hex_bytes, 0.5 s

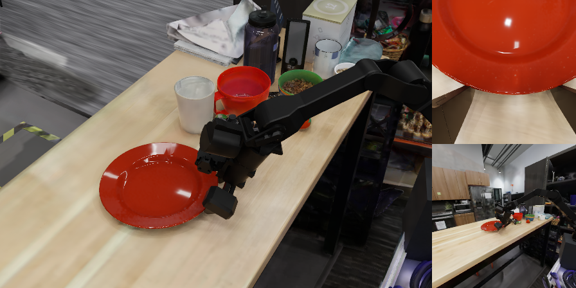R -3 768 699, -44 89 14, 28 -1 96, 86. Camera 789, 0 67 75, 100 0 0

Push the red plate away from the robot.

8668068558047E781D000
